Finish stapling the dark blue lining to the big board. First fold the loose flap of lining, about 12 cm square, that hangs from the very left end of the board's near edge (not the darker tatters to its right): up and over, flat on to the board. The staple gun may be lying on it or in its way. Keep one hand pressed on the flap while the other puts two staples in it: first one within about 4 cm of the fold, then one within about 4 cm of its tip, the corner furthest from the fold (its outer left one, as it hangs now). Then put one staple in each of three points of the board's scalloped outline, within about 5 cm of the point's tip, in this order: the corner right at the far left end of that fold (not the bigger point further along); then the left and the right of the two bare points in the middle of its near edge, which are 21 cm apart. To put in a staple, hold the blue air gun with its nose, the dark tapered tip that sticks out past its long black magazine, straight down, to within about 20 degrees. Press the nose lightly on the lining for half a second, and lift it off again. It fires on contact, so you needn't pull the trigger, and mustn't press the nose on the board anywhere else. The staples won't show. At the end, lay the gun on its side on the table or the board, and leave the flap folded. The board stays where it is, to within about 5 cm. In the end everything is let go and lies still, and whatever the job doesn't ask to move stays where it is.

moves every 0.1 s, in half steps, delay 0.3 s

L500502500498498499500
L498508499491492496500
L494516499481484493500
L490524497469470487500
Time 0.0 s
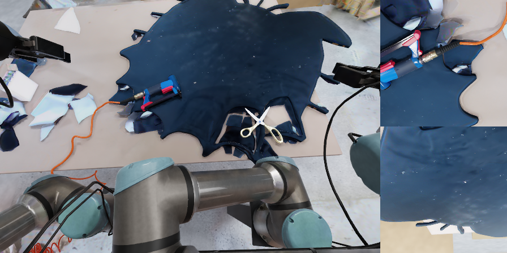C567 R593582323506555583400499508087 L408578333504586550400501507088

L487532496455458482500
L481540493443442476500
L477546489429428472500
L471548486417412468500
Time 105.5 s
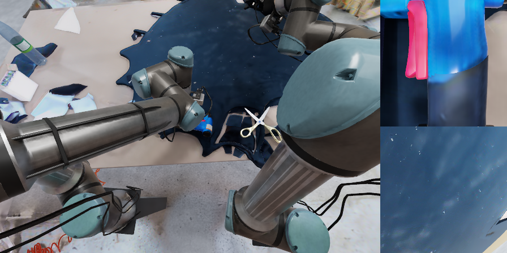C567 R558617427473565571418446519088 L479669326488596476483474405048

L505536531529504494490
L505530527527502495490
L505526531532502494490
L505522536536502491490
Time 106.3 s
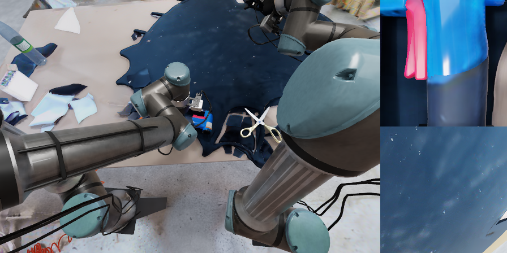C567 R558617427473565571418446519088 L479677333493600499480498402048

L503514508507500499490
L503508504503500499522
L501502503503500499522
L502500501501500498522
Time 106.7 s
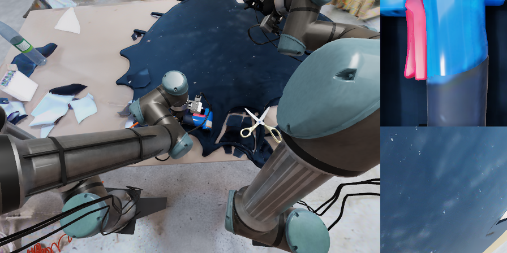C567 R558617427473565571418446519088 L480679336495599510479508403048

L502500501501500498522
L502500501500500500518
hold
hold
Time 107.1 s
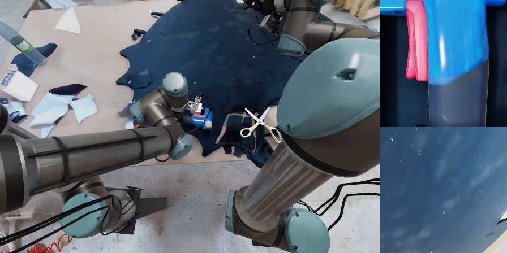C567 R558617427473565571418446519088 L480680336496599511479509403060

hold
hold
hold
hold
hold
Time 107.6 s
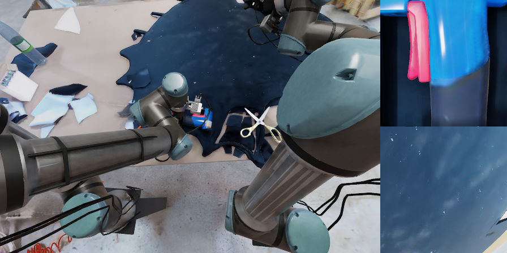C567 R558617427473565571418446519088 L480680336496599511479509403070

hold
L499480497
L500460496
L502426492501500498518
L505398489501500498518
L506376487501500498518
L505364485500500500518
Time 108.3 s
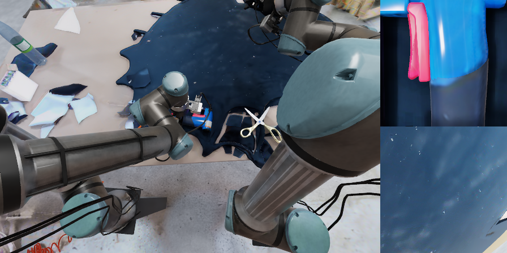C567 R558617427473565571418446519088 L480678336495599510479509403070

L503392488500500500505
L503424490
L501456494
L501478498
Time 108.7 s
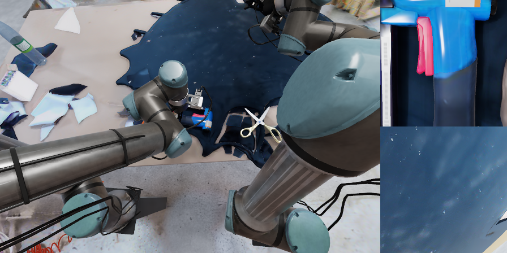C567 R558617427473565571418446519088 L481665335496599510479509403088

L500488500
L500494500
hold
hold
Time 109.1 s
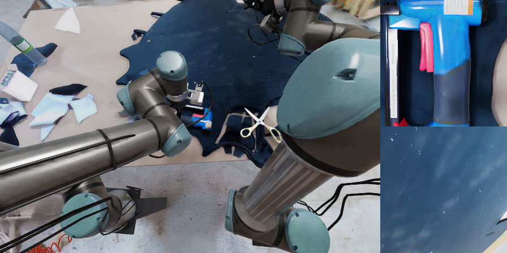C567 R558617427473565571418446519088 L481658334495599510479509403088

hold
hold
hold
hold
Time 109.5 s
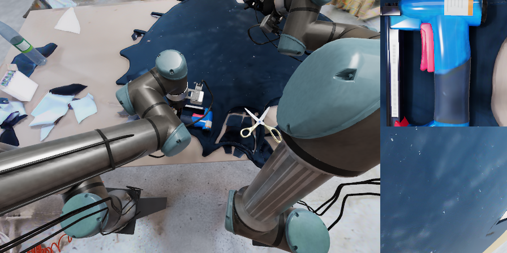C567 R558617427473565571418446519088 L481657334496599510479509403088

hold
hold
hold
hold
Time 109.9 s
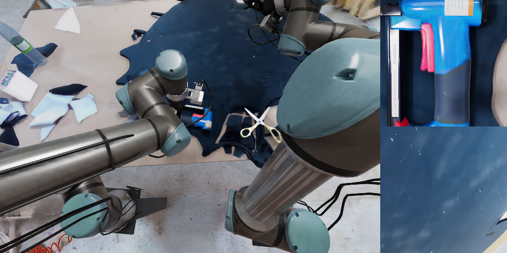C567 R558617427473565571418446519088 L481657334496599511479509403088

hold
hold
hold
hold
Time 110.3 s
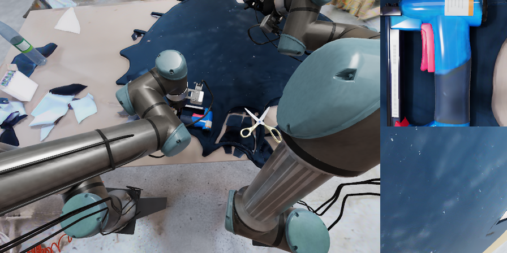C567 R558617427473565571418446519088 L481657334496599511479509403088

hold
hold
hold
hold
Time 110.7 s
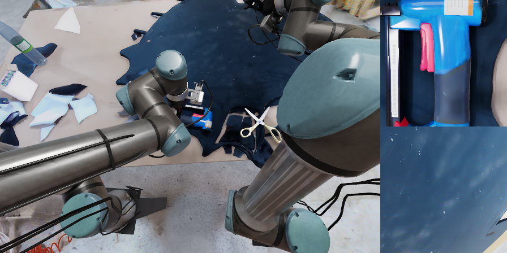C567 R558617427473565571418446519088 L481657334496599511479509403088

done
